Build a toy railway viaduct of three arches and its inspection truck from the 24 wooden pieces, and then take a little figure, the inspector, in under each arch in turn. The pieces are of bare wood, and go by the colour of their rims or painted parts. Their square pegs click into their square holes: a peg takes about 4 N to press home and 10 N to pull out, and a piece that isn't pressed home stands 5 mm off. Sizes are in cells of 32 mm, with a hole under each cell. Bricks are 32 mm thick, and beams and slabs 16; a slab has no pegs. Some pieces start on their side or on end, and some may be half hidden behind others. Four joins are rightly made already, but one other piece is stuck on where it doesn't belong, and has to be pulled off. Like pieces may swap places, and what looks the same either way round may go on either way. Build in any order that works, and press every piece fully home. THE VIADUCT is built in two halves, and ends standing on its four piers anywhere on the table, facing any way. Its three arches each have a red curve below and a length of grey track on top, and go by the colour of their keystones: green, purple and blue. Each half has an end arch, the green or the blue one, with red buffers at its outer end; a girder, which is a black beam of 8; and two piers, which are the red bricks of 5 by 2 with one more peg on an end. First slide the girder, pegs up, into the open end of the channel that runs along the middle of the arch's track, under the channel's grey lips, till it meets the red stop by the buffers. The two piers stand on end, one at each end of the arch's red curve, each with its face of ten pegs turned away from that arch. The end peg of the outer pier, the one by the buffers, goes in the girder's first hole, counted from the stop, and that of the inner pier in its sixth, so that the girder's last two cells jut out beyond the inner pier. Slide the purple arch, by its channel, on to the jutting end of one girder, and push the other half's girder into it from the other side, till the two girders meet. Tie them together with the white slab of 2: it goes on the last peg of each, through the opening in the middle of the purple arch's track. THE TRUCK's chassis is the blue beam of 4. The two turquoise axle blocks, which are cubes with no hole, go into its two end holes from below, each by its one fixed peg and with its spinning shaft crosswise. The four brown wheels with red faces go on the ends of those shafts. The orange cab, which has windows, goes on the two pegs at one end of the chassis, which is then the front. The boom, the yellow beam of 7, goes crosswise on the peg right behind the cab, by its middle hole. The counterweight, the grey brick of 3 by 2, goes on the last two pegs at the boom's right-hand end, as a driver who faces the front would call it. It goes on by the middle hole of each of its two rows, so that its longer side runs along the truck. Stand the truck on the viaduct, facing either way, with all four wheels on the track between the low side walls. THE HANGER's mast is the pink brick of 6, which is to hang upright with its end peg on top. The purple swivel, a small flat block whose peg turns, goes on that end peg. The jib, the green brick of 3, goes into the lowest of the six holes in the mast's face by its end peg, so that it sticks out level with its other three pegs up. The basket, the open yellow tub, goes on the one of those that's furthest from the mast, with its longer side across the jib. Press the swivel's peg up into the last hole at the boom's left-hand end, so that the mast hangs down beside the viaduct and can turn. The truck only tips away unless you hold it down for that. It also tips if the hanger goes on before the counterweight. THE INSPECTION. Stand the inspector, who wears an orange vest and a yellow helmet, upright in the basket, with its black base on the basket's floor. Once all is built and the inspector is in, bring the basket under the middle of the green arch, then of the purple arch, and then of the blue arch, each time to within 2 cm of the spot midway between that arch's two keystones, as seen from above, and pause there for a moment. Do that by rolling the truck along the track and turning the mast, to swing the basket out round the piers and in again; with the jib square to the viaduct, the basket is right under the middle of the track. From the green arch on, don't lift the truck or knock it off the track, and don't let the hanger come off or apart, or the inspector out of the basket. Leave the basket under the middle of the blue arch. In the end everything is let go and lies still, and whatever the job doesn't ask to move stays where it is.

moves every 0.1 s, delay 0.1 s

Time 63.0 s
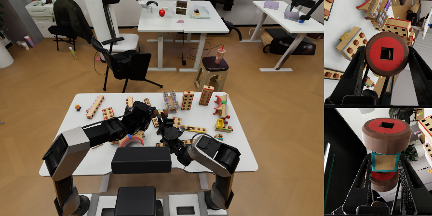C551 R500653362471506596461591483031 L492651363535553577529416545051

L498500500496498499490
L498500500496498499490
L499500501497498500490
hold
